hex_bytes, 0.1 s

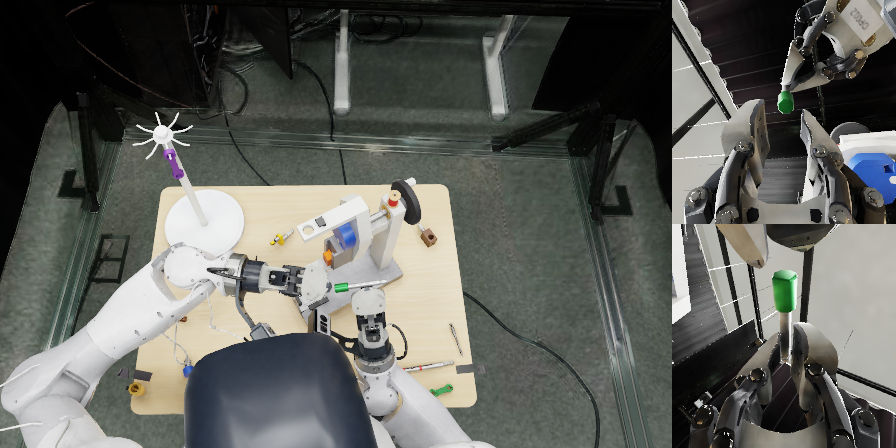R 74 858 303, -15 -84 53, 1 -54 -84, 8. L 2 859 305, 98 -8 -16, 12 97 23, 28. Camera 1255, 2 90 44, 100 -2 0

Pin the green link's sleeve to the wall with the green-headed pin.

800800800800800800FFF800802823800800800C83
